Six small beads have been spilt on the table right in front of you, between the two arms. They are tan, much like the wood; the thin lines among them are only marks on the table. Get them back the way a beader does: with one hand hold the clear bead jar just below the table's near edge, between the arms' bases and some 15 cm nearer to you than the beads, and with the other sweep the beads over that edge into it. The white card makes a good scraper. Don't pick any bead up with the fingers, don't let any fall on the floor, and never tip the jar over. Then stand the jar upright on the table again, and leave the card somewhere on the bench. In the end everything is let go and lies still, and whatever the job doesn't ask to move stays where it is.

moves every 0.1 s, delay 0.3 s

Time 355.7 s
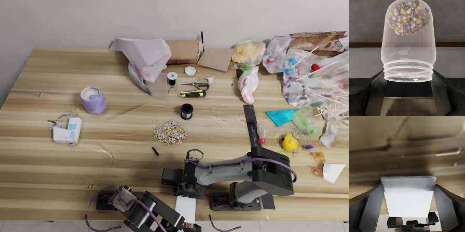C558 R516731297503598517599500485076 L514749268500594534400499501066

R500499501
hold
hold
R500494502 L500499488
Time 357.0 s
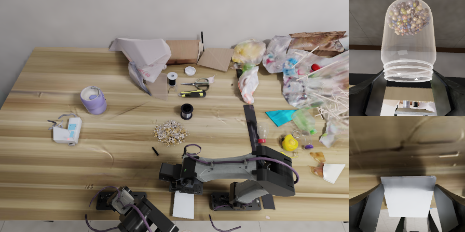C558 R515725301502598520599500489076 L514743256502595532400501501066

R512495513498497500490 L499455501500499502490
R514496518497497500490 L497450502500499503490
R511497511497497501490 L498459502
R511498510497496501490 L498456503
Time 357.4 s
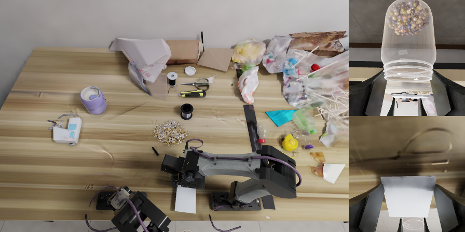C558 R517723306502598520599500489076 L515732255502595531400502501066

R510498511497496502490 L497455504500500503490
R512499516497497502490 L497448504499500503490
R508500510497497503490 L498457504
R506500510497496503490 L494458514499497502490
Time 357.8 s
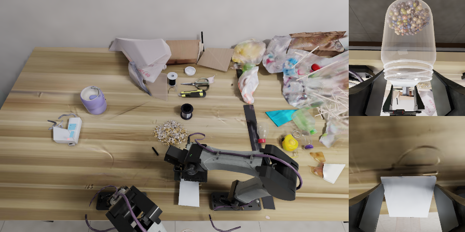C558 R521723312504598520600498492076 L515721255502595530400502501066

R506501513497496504490 L489461523501495503490
R508501516497497504490 L488460527501494503490
R508501517497496504490 L487467533501492502490
R507502516497495504490 L485476538501491501490
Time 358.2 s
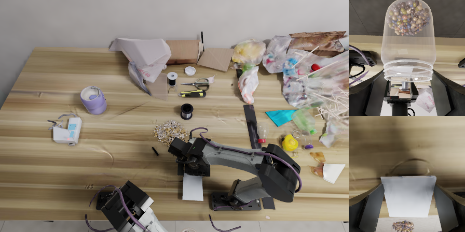C558 R524723317505598519600496494076 L514710257501596528400501498066

R507502517497496504490 L482486545502489502490
R503502512497497504490 L482493535503492504490
R503502512497497505490 L483496534503492504490
R503502514497497505490 L484496535502492503490
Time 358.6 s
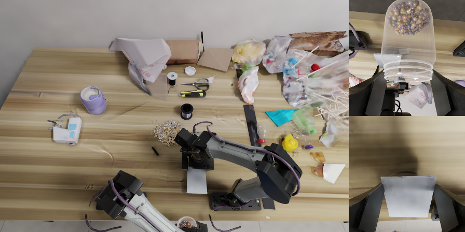C558 R529723324505598519600496495076 L511702267500596527401503488066

R505501519498497505490 L481496544502489502490
R501501514498497505490 L488494533502492501490
R500500514499497505490 L488495532502494501490
R502501516499498506490 L488497534503494501490
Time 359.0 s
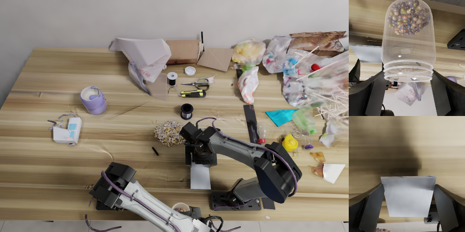C558 R532724328505598517600496496076 L507702276494596528402500479066

R506501519499499505490 L484497544503492502490
R502501515499499505490 L490495534503495501490
R501500514500498506490 L492495533503496500490
R501501514500498506490 L490497536503496501490
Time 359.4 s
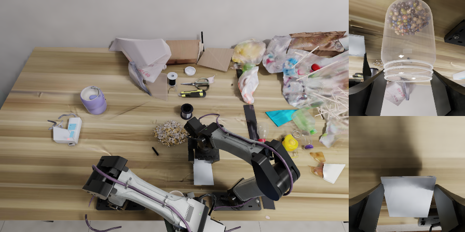C558 R536724333505599516600495497076 L501702289489596527407499464066

R505501517500499506490 L486497544503494502490
R501501514500499505490 L492496535503496501490
R500503513500499505490 L493496534504498501490
R498505512500499506490 L492497535503497501490
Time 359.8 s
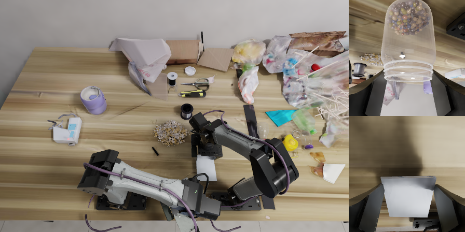C558 R540725337505599516600496498076 L497702300486595526411499454066

R500507512500500506490 L490498539503495501490
R498506510501500506490 L493497533504497501490
R496507508501500505490 L496502525504501501490
R495509505500500505490 L498507520503502501490
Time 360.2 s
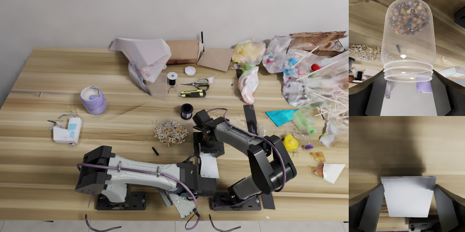C558 R542726339505599515600495499076 L494702308483595525415499447066

R496510503499501505490 L498508520503501500490
R497510502499501505490 L500507519
R497508500499501505490 L502503515503502499490
R497509498499501505490 L503503511503503500490
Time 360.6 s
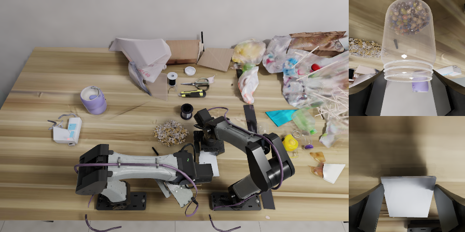C558 R542727342504599517600496500076 L492704315480595525418498442066

R498510496498501504490 L504504508503503500490
R498511496498501504490 L502506507502503500490
R498511496498501504490 L502508507502503501490
R498511496498501504490 L502508507502503501490
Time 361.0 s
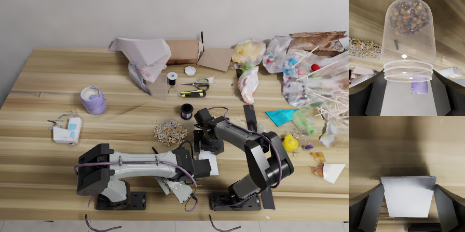C558 R542728343503598518600497500076 L491706317481595525419500441066

R498509496498501504490 L503505507502503500490
R498508496498501504490 L503503507502503501490
R498506495498501504490 L503501507502502501490
R498506495498501504490 L503501506502502501490
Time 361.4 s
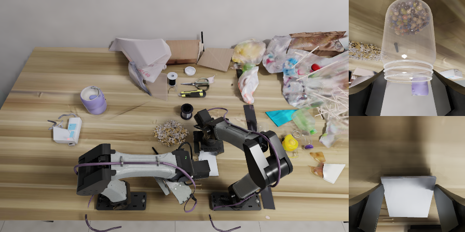C558 R542730343503598517600497500076 L491708317481595526419500441066

R499506494498502504490 L503501506502502501490
R499505496498501504490 L502501506502502501490
R498502498499501503490 L501501506502502501490
R498501499 L500501504
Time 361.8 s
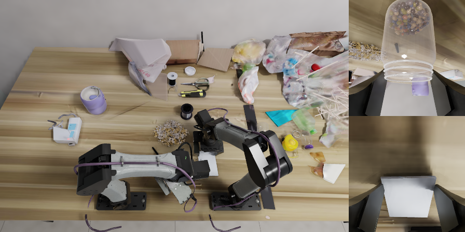C558 R542731342502599517600498500076 L491708318482595526419500442066

R498500499 L500501502
hold
hold
hold
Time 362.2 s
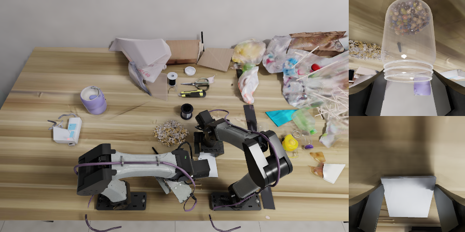C558 R542731342500599516600500499076 L492709319482594528418501443066

hold
R500500499500500500514 L500500499500500501522
R500500499500500500512 L500500499500500501522
R500500499500500500510 L500500499499500500518
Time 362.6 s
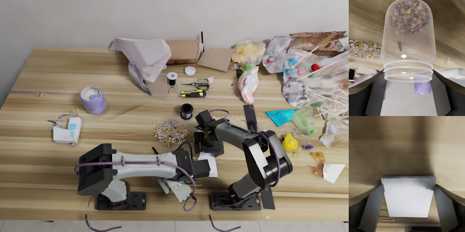C558 R542731342500599516600500499076 L492709319482594528418501443066

hold
hold
hold
hold
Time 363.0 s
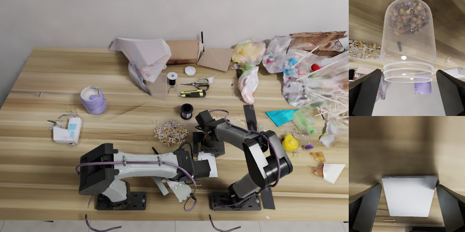C558 R541731342499599516600501499086 L492709319481594528418500443086

R501493500498500499500 L500490499
R501485500497500499500 L500481499
R500473500495500499500 L500470499496500497500
R500462502493500500500 L501463498492500494500
R500458501492500500500 L499466498488500492500
R502461497491500500500 L496474496487500492500
R504467491490499499500 L496482494486501494500
R504475490491499499500 L498487492488502495500
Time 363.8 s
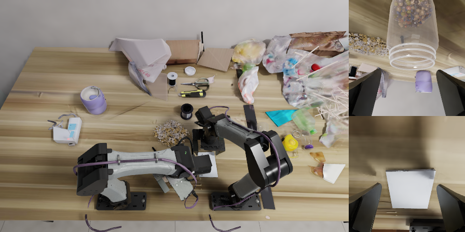C558 R541724344499599513600501498086 L493700321486596525418503443086

R504479491492499499500 L501488493490502495500
R503481492493499499500 L501489493492501495500
R502482495494499499500 L501489495493501495500
R502483496494499500500 L501489495494500494500
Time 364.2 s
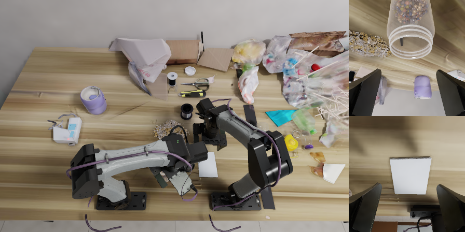C558 R541717343500600508600500498086 L492697320489598515418500443086

R502484497494499500500 L502489496494500494500
R502485497494499500500 L502489496495500494500
R501485497494499499500 L503489496495500494500
R501488497495499499500 L502490496496500495500
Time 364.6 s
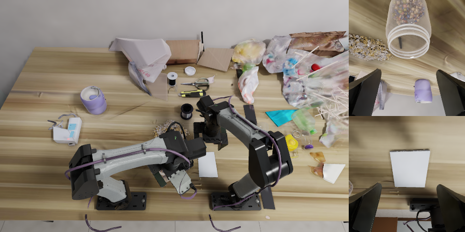C558 R541713343499600505600501498086 L492696320492599511418499443086

R502491497496499499500 L502491496497500496500
R502493496496499499500 L502492497497500496500
R501494497496499500500 L502492497498500496500
R501494498497499500500 L502492497498500496500
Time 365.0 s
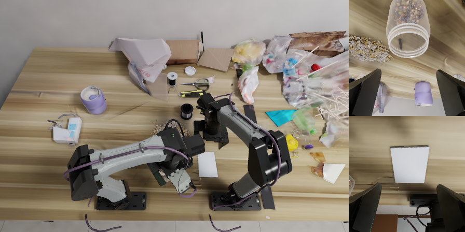C558 R541711343500600503600500498086 L492695320493599508418499443086

R501494499 L502493498499500497500
R501495499 L501496498
R501496499
R501498498
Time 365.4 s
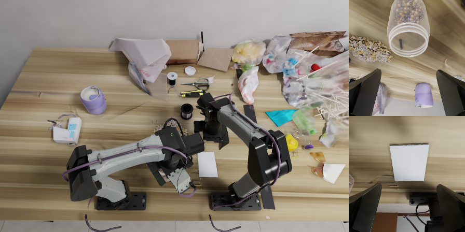C558 R541710342500600502600500499086 L492694319496600507418500443086

hold
hold
hold
hold
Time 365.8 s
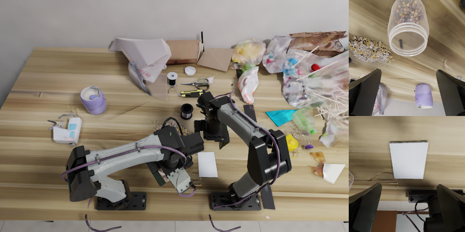C558 R542709342500600500600500499086 L492693319496600506418500443086

hold
hold
hold
hold
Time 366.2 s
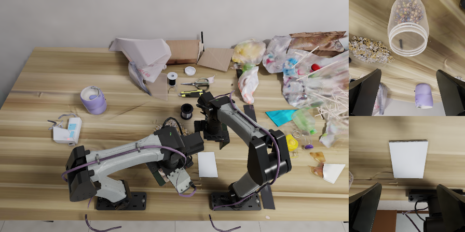C558 R542709342500600500600500499086 L492693319496600506418500443086

hold
hold
hold
hold
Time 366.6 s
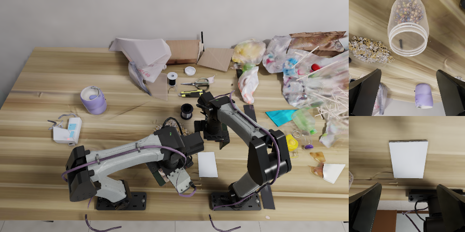C558 R542709342500600500600500499086 L492693319496600506418500443086

hold
hold
hold
hold
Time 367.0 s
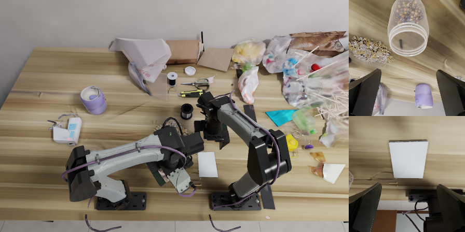C558 R542709342500600500600500499086 L492693319496600506418500443086

done
